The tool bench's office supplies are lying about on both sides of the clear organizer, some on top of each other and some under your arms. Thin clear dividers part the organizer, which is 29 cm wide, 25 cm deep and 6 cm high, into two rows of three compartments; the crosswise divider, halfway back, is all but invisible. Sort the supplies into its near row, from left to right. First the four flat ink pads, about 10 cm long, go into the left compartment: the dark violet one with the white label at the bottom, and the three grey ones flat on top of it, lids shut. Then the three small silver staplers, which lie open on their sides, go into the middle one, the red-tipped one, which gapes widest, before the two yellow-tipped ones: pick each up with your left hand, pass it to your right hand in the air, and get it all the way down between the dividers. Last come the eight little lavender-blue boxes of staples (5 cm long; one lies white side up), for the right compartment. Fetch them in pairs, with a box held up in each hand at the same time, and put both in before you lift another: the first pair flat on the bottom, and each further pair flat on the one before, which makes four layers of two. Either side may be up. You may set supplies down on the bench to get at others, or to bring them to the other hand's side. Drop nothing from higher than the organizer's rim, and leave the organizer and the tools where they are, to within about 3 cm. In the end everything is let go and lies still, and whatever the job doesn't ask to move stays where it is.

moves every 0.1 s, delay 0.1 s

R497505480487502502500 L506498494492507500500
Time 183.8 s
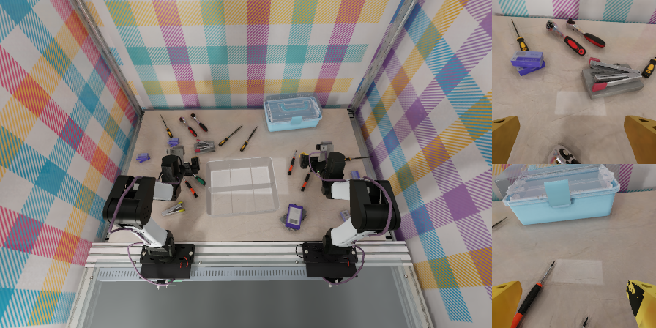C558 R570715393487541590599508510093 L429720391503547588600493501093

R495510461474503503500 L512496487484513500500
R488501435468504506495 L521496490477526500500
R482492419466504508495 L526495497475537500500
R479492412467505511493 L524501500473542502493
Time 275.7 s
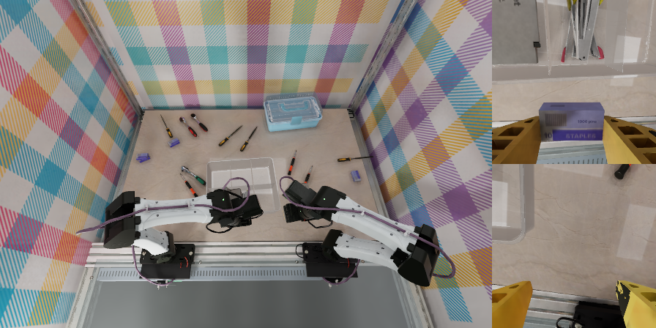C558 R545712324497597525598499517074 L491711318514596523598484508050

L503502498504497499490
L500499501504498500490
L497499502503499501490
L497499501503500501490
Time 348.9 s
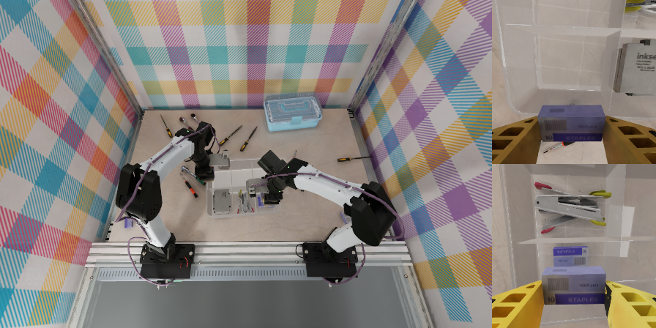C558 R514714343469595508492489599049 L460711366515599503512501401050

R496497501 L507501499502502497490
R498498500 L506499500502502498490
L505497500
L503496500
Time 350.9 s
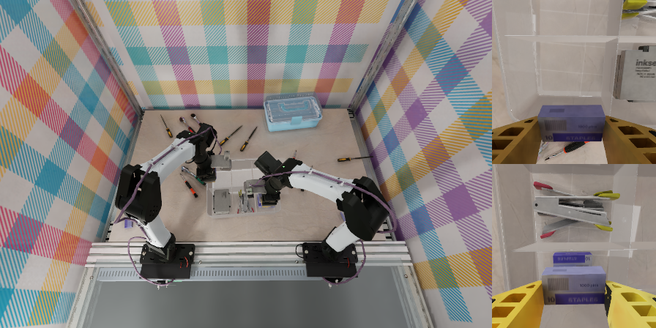C558 R512720343473596503490494599049 L462712365517598505510503401050

R501522503496502493490
R503523501495501493490
R502516502497501495490
R501509503498501496490
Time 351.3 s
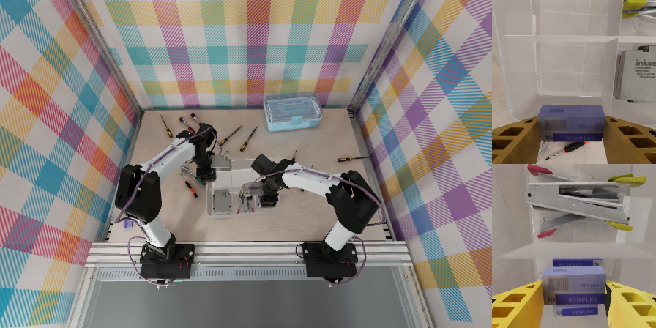C558 R513725342478597498490499600049 L462712365517598505510503401050

R500505503
R500504503
R500503503
R500503503
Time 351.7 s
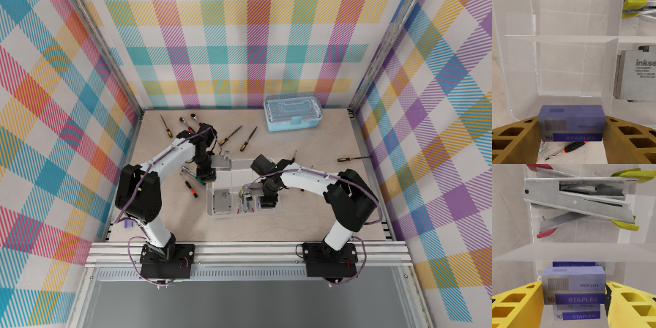C558 R513726342478598498490500600049 L462712365517598505510503401050

R500502502
R502502501
R502501501
R502501501
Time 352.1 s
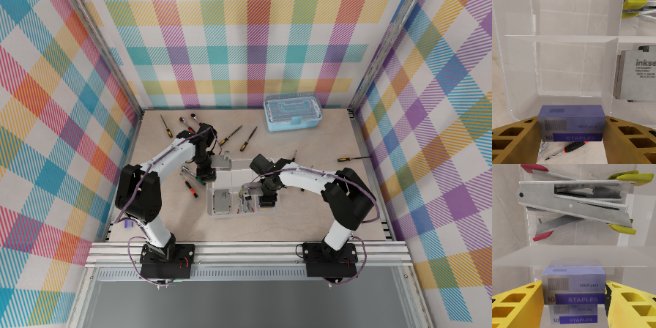C558 R512727343479598497490500600049 L462712365517598505510503401050

hold
hold
hold
hold
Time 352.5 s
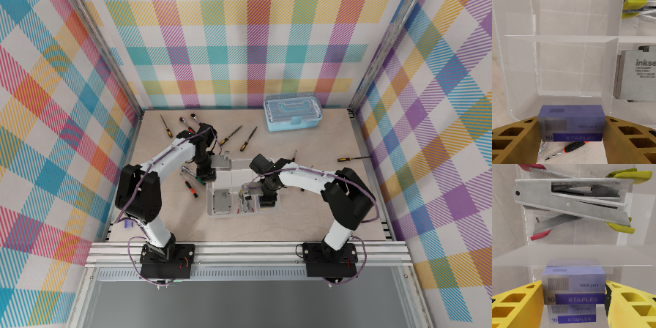C558 R513727343480598498490500600049 L462712365517598505510503401050

R501500500500501500514
R501500500500501500508
hold
hold
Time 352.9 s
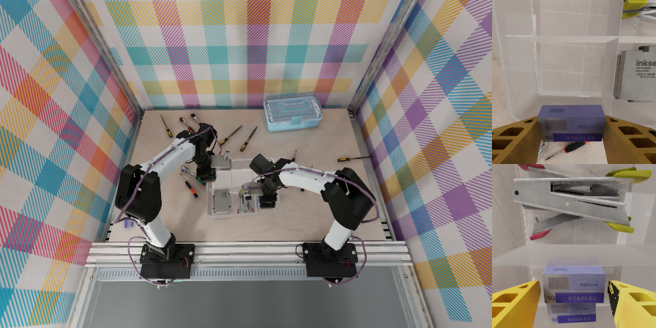C558 R513727343480598498491500600058 L462712366517598505510503401050

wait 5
R503494496500500502500
R506488493501500503500
R508472492502503505500
R510457492503505507500
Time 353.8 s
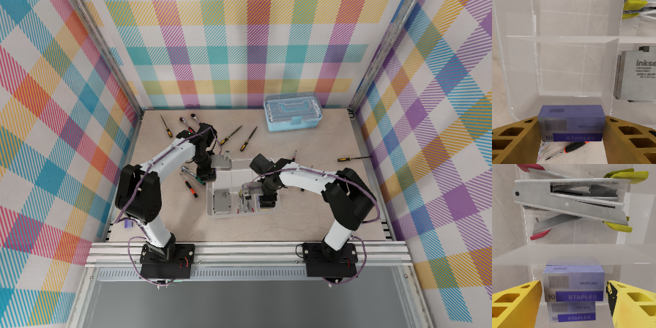C558 R513726343479598499491499600057 L462712366517598505510503401050

R526454490504519505500
R541458489504532502500
R551474487501543498500
R556490486497548495500
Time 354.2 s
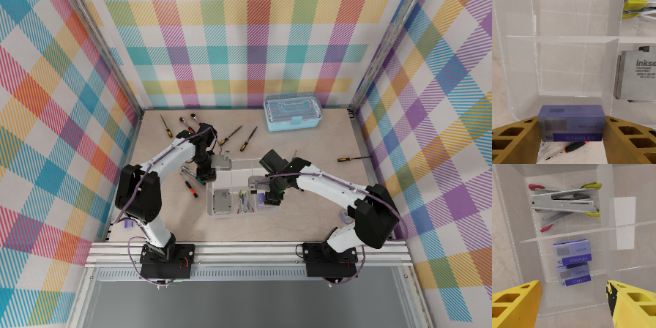C558 R519709342471595514515490598057 L462712366517598505510503401050

R556503485493549494500 L499501499499499500490
R556507485492550494500 L499501498498498500490
R554505485493550496505 L507491494498495502490
R552503484494549497505 L515480490499492504490
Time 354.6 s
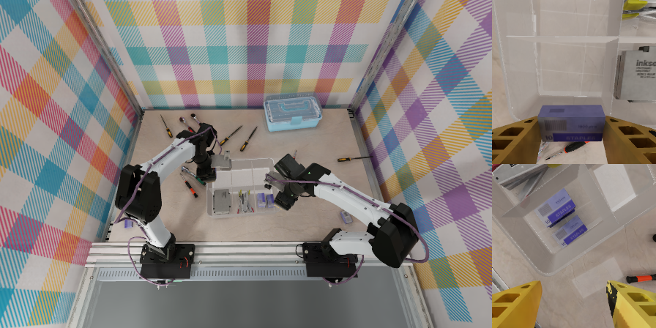C558 R534709338483597518558495581059 L462711366517598505510503401050

R551504484494549498505 L537480483499491504490
R551504483494548498500 L554486476499491504490
R550505483493548499500 L565496470498492504490
R549505482493547499500 L567504470498491504490
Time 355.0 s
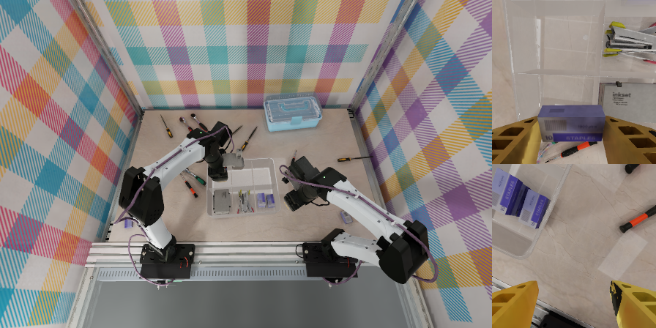C558 R547708336491597521590499544063 L481702360519598509510507401050

R547505482493547500500 L567513472497491505490
R545505481493546501500 L567516473497492506490
R541505481493545503505 L567520476498493504490
R537506480493544505505 L566525478499495502490
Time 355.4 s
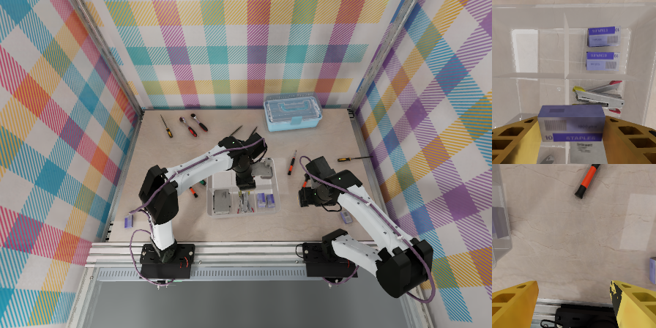C558 R559708334497598519600502503065 L503703351519598507510506401050

R536506481494544507500 L547530481498497503490
R535506482495543508500 L534533485497499503490
R534505484497543508500 L517525494498498503490
R532506487498542508500 L510517501500497502490
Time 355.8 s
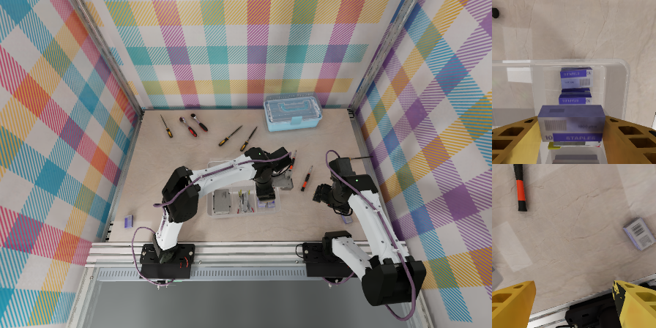C558 R574707332502598518589506454068 L518709343517598504507503400050

R534511493501542508505 L507511504501497501490
R537515499503543507505 L506510504501497500490
R537522501504540505500 L505512503501497501490
R537525504506537503500 L505512503501497501490
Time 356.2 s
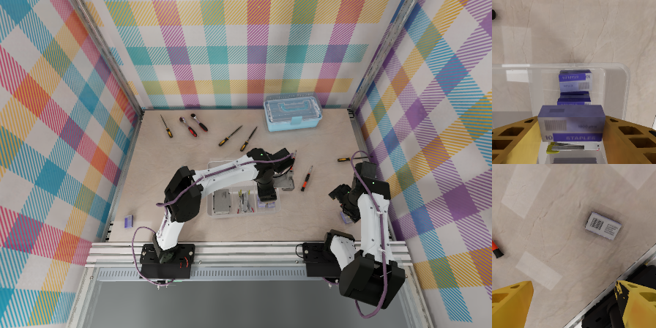C558 R587710329506599516556510418073 L519709343517598504508502400050

R528523501504527501500 L504512502
R521520499502519500500 L503509501
R511512501502509500500 L501505501
R505507502502505500500 L500502500
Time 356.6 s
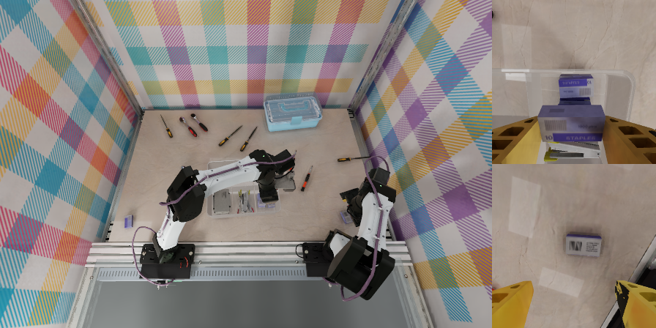C558 R597716328509599514528511405073 L521712343517598504510503401050

R501505501 L498502500
R500506500 L498502499
R499506500 L498502499
R499505500 L498502499
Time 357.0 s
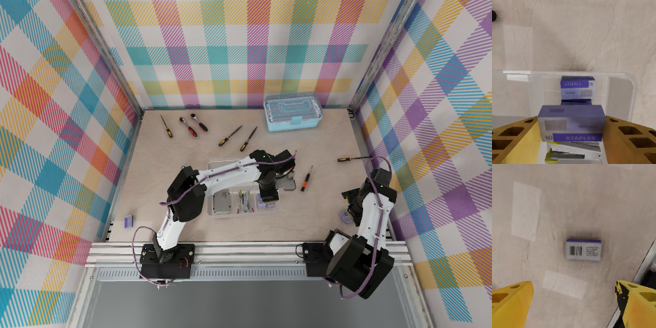C558 R597716329510598515527512404073 L521712344517598505510503401050

R499504500 L498502499
R500502500 L498502499
L498502499
L498502499
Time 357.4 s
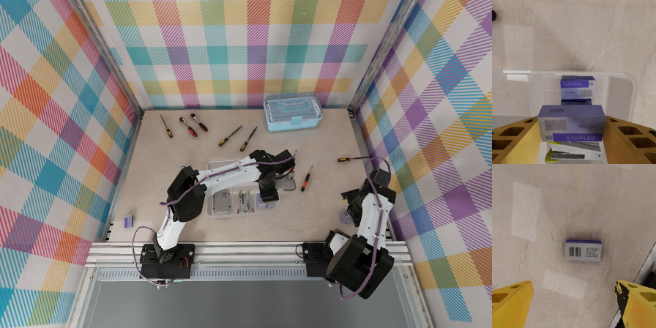C558 R597717329510598515526512404073 L521712344517598505510503401050

L499501499
hold
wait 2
L500508497498501503490
L500515495496501506490
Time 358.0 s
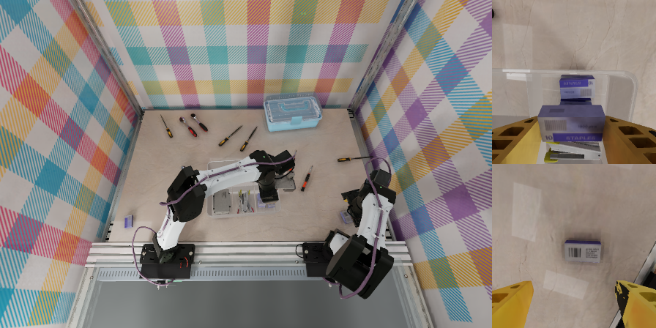C558 R598717328510598515526512404073 L520713343517599505510503401050

L500522495496501508490
L502522496496501507490
L503515499497500505490
L504511502498500503490
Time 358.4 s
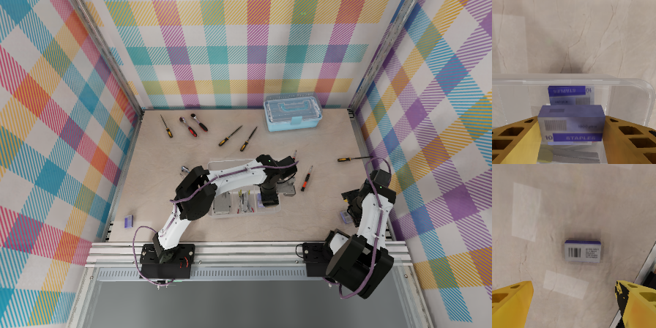C558 R598717328510598515526512404073 L521722342509600501509500400050

L505509503
L505509503
L505503503
L506498503
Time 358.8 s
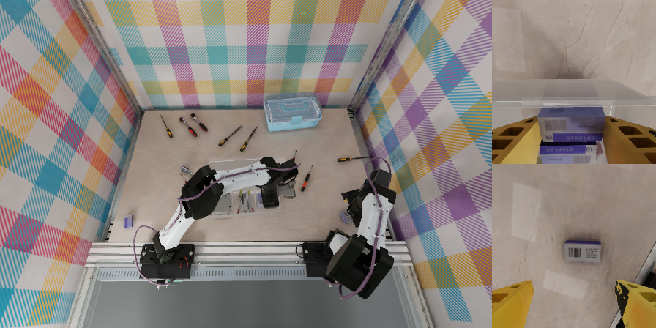C558 R598717328510598515526512404073 L521727342506600499509498400050

L506498503
L506498503
L506498503
L505498502
L503498501
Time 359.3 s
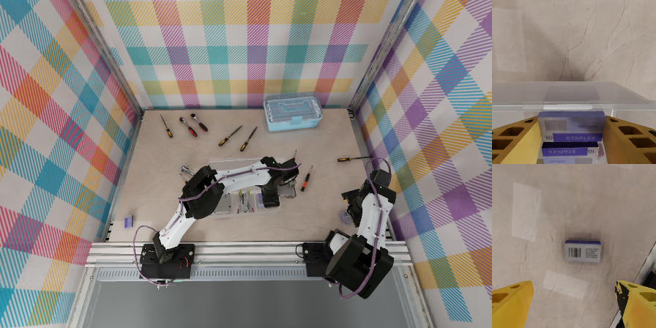C558 R598717328510598515526512404073 L522727343506600499509499400050

L501498501
hold
hold
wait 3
L500499500500500500514
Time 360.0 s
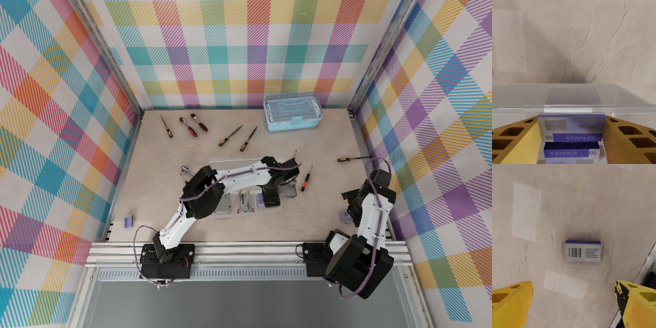C558 R598717328510598515526512404073 L522726343507600500509499400050

L500499500500500500507
hold
hold
hold
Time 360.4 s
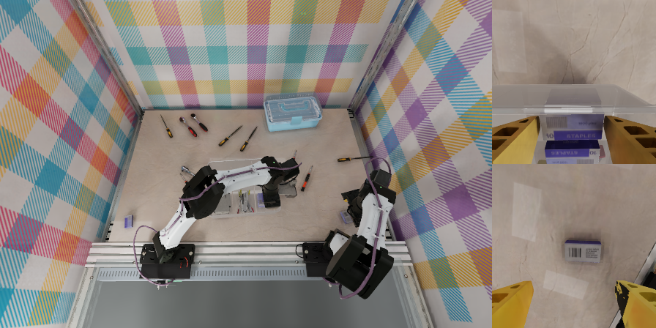C558 R598717328510598515526512404073 L522726343507600500509499400057

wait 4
L498491499501500499500
L496482498501500498500
L496467499503497494500
L494452500505495491500
L480438502508481487500
L465434505509468485500
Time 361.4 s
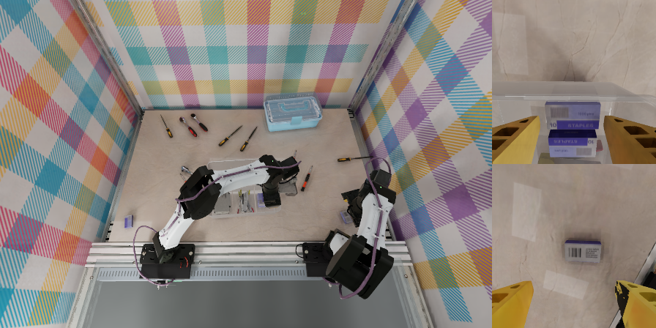C558 R598717328510598515526512404073 L522720343511599502511501401057

L448453501506458489500
L440473501503453493500
L434491499499450496500
L431499497498450498500
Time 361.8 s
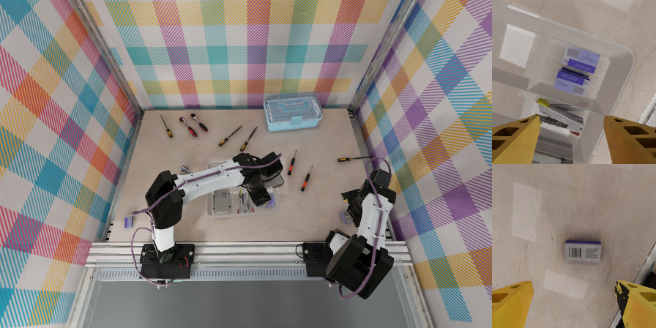C558 R598717328510598515526512404073 L507707340517598510545502411057

L428498493498450499505
L426496490498450500505
L425495489498451500504
L425497488498451501500
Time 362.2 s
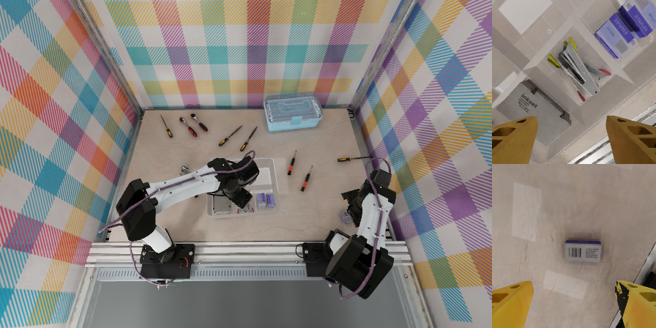C558 R598717328510598515526512404073 L487707338511599513581498441061

L423500486497452502500
L423502484497452502500
L423502482497453502500
L424503481497454502500
